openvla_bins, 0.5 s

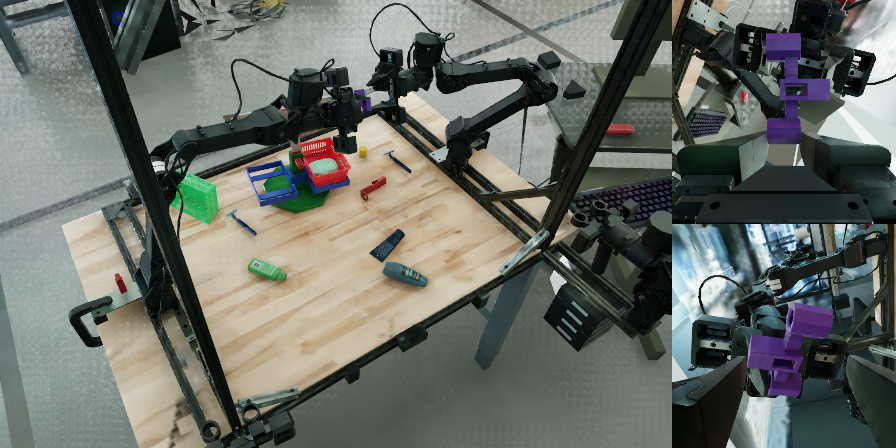R 89 -310 1234, -76 43 -48, 12 83 55, 56. L 69 -271 1166, 81 -29 51, -14 -94 -32, 26. Camera 1036, 0 -67 -74

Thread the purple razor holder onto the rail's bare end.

127 127 120 96 137 130 182 129 128 128 128 130 129 0
